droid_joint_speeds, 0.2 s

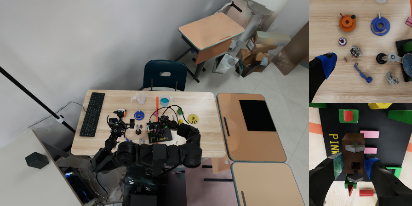R joints 46 16 -78 70 33 44 -58, 263 -10 77, -3 16 -99, 98 20 1, 26. L joints 18 -48 -14 133 -46 22 68, 269 231 260, 67 -1 -74, -1 -100 0, 92. Camera -172 31 1268, 50 0 -87, 3 -100 2

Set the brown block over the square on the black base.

[-0.01, -0.01, -0.01, -0.02, -0.01, 0.00, 0.00, 1.00, 0.00, 0.00, 0.00, 0.00, 0.00, 0.00, 0.00, 0.00]
